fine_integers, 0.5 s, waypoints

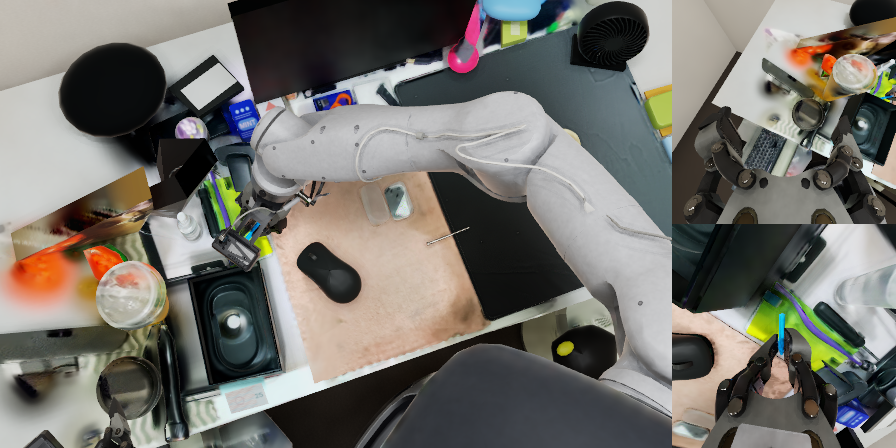R 510 -125 15, 7 43 -90, 99 6 11, 7. L 459 248 231, 81 -10 -57, -14 -99 -2, 121. Camera 225 5 1162, 15 -19 -97, -78 -63 0
50951,-12550,1484,-19222,-20991,-5413,740,45944,24837,23116,27390,-2109,14298,12060

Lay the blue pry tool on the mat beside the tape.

50085,-14716,7871,-19685,-20653,-5436,110,45944,24836,23116,27390,-2109,14298,12060
